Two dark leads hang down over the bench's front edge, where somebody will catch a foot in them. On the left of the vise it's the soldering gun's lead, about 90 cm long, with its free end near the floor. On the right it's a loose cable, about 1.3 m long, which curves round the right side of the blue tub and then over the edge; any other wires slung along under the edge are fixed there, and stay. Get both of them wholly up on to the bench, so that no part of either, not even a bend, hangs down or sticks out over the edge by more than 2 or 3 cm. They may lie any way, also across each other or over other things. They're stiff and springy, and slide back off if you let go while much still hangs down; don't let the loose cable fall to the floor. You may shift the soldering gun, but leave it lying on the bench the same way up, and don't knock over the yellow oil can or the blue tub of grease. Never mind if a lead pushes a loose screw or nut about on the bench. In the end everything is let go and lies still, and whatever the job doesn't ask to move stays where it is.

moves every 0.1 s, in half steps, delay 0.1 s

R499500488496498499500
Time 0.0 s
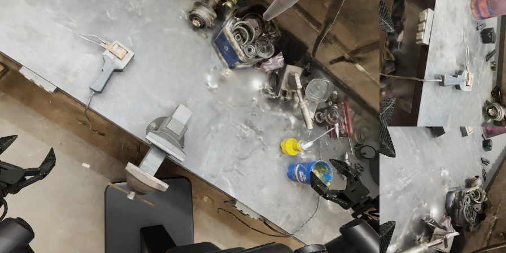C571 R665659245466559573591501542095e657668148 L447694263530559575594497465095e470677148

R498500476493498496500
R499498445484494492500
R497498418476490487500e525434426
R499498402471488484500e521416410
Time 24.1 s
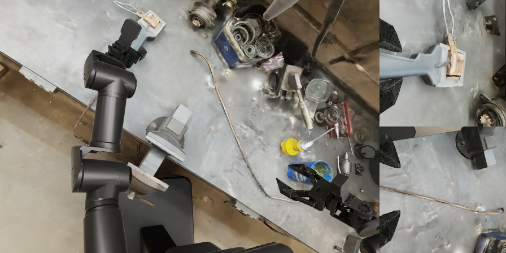C571 R642675234464582545578500562069e672593127 L517718357534570563588500453043e496649235

L504496501
hold
hold
hold
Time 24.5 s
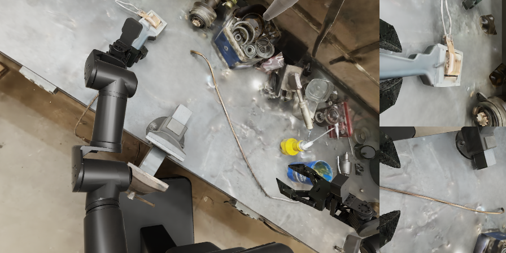C571 R642675234464582545578500562069e672593127 L518717358534570563588500452043e496649235

hold
hold
hold
hold
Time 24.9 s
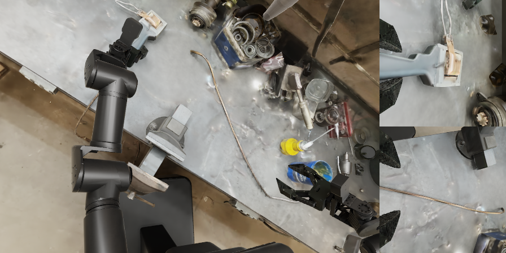C571 R642675234464582545578500562069e672593127 L518717358534570563588500452043e496649235

hold
hold
hold
hold
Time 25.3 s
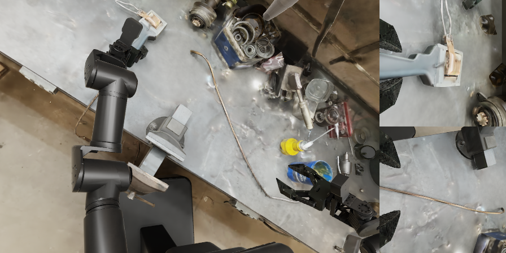C571 R642675234464582545578500562069e672593127 L518717358534570563588500452043e496649235

hold
hold
hold
hold
hold
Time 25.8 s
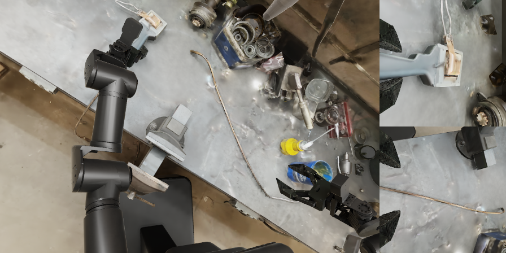C571 R642675234464582545578500562069e672593127 L518717358534570563588500452043e496649235

hold
hold
L500502500500500500534
L500502500500500500534
L496504499500500500530
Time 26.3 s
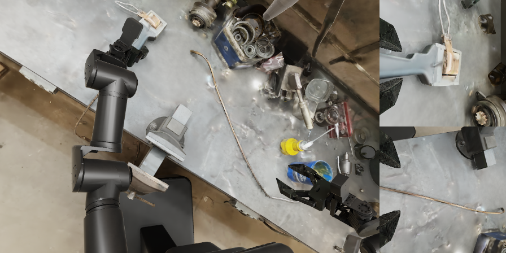C571 R642675234464582545578500562069e672593127 L520716358535569564587500452060e496649235

L486510495499498502515
L488510495499498502505
L493508498
L494504499
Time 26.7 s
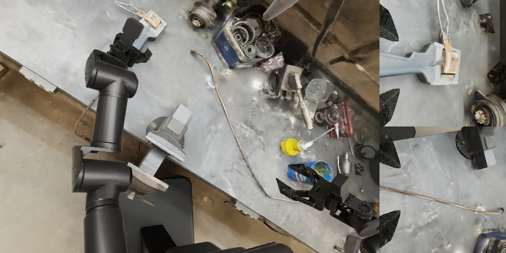C571 R642675234464582545578500562069e672593127 L519717358535569563588500452075e496649235

L496502499
hold
L496488493
L492476485
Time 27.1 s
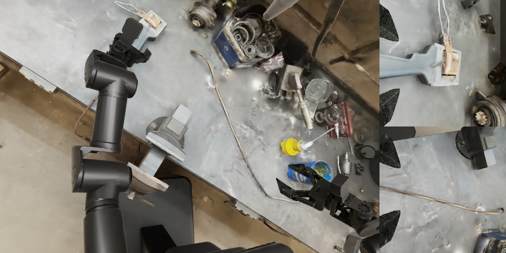C571 R642675234464582545578500562069e672593127 L518716357534569563588500452075e495650234

L485442473
L480418460
L464414439508510508500e417540448
L455426418514518517500e395540431
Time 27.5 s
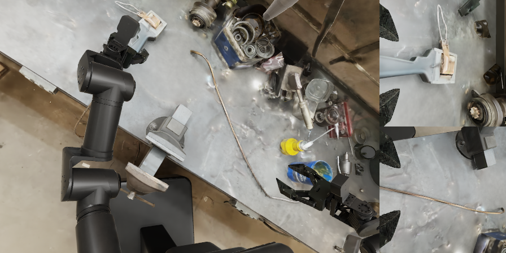C571 R642675234464582545578500562069e672593127 L514704351534569563587501452075e487656228

L439464400520528530500
L443488392525536535500
L435506386524536537500
L437506384522536538500
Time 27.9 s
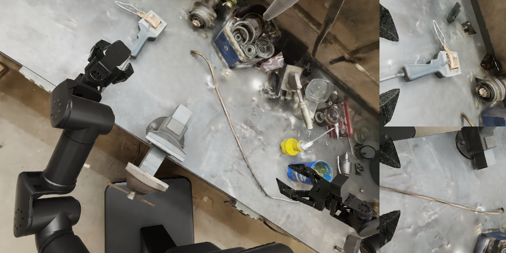C571 R642675234464582545578500562069e672593127 L501694332533565568573528438075e463662209

L435502386524536537500
L433502387524534537500e410458359
L431506387522534538500e419436361
L433508385521534536500
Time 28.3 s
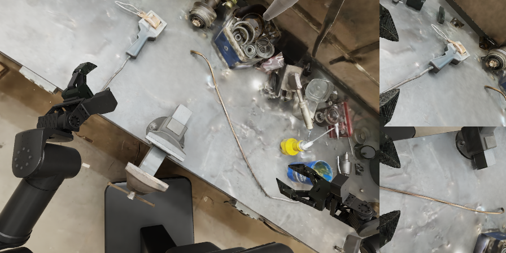C571 R642675234464582545578500562069e672593127 L488692311534561572544557431075e443655182

L432516389518532539500
L438528390514532542500
L446540398512532542500
L445548402508528543500
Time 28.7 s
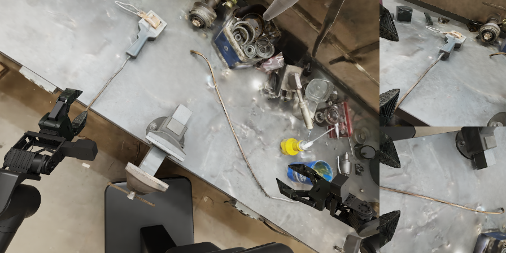C571 R642675234464582545578500562069e672593127 L476692290535559573506576436075e433640160

L448552414507524546500
L454554423505524546500
L464556428505524546500
L465556430506524548500
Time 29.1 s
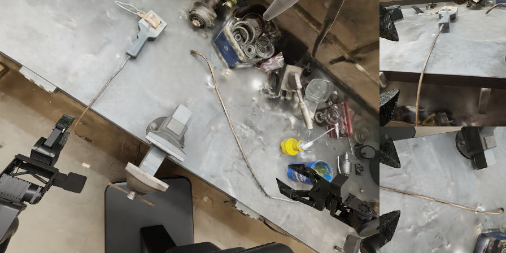C571 R642675234464582545578500562069e672593127 L466702274527565571466576444075e436638146

L469558431505524546500
L469558433505524546500
L478576442503526547500
L484592450501526545500
